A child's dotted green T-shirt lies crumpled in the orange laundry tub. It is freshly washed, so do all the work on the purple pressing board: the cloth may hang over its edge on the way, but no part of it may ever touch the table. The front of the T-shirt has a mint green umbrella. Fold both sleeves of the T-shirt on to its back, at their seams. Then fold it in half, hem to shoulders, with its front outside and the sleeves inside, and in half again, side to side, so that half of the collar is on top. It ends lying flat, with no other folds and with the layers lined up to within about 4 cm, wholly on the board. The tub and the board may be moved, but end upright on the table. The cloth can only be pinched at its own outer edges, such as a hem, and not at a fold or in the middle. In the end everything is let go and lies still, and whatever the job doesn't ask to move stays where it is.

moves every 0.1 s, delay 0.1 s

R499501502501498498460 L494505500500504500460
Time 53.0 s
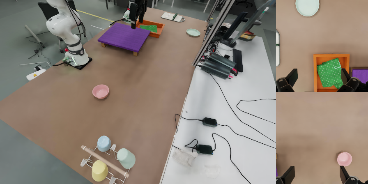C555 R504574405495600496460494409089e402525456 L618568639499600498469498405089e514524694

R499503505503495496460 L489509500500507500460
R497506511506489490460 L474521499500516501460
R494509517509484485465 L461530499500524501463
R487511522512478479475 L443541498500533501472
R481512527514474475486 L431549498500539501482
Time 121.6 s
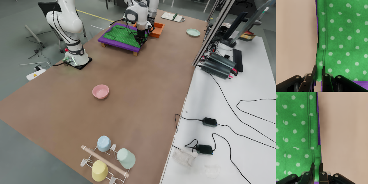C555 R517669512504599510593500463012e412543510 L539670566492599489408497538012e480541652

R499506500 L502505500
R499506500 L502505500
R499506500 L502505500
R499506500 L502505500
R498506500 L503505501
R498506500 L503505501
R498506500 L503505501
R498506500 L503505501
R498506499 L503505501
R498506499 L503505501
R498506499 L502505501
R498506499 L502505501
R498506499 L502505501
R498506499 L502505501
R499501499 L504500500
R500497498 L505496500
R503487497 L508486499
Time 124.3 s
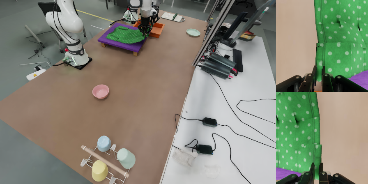C555 R525641510508599507593495463012e406536504 L545642563496599489408501539012e482533663

R451448514502503502490e456464447 L465448521
R456468509503503504490 L470467521501499504490e516479547
R455481509503503505490 L467477524501499505490e502486538
R459494504503503506490 L477491523502498503490
R453487505501503504490 L473483525502498500490
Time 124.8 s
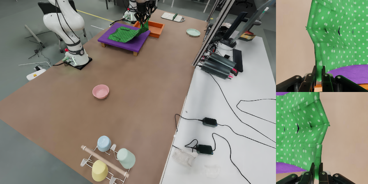C555 R516622516512599507592491463012e393527495 L535623565497599486408503540012e482526679

R444483511500503503490 L463477527502498498490
R436477515498503501490 L455469531501497496490
R430476516495503497490 L448468534500498492490
R425477513492503494490 L445470538499498489490
R419485511490503491490 L442479543498497486490
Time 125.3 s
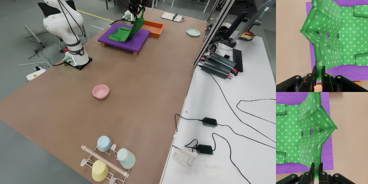C555 R501610526513599511592492462012e375527497 L518611570499599484409505541012e467528689

R414493508489504488490e386545524 L440486546497496484490e425539566
R413508505489505486490e383554512 L440500548496495483490e431547573
R412519503489506484490 L441511549494494482490
R418535500490507483490 L446526548493494481490
R426545497490507480490 L452537545492494480490
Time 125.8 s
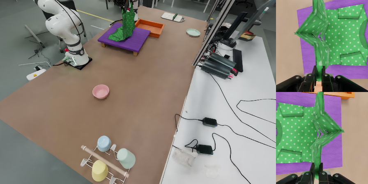C555 R472605540529596502590473467012e339542503 L490605581517596478413525542012e442541711

R435556493490508480490 L459547539491494479490
R442561491490508480490e426575466 L464553535490494479490
R449565489491508481490e440570463 L468556531490494481490e483559553
R454565490492507482490 L471556529490495482490e489555547
R458566491493507484490 L472557526491495485490
